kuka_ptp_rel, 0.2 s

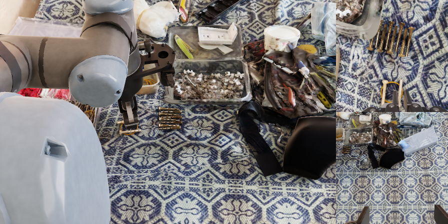R joints -71 -54 -111 -78 82 16, 375 -305 470, 47 1 -88, 1 -100 -1, 88. L joints -91 -133 -82 -55 88 74, 708 94 37, 0 -4 -100, -97 -25 1, 12. Camera 158 -8 769, 62 3 -79, 3 -100 -1

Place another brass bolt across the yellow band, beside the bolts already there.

L: PTP_REL {A1 -0.59, A2 -0.59, A3 1.16, A4 -1.21, A5 -0.14, A6 -9.47}
L: GRIP(11.5)
